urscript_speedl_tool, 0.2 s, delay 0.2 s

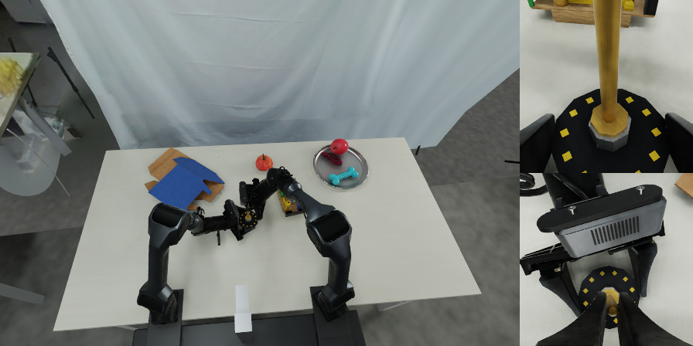R -18 937 472, -44 90 -4, -8 1 100, 8. L -22 1044 469, 81 48 34, 40 -1 -92, 80. Camera 1054, 2 83 56, 100 -3 0

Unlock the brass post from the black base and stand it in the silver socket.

speedl(in_tool([0.000, 0.000, 0.000, 0.01, -0.02, 0.03]), a=5) # right
rq_move(255) # right
speedl(in_tool([0.000, 0.000, 0.000, 0.00, 0.00, 0.00]), a=5) # left
rq_move(79) # left
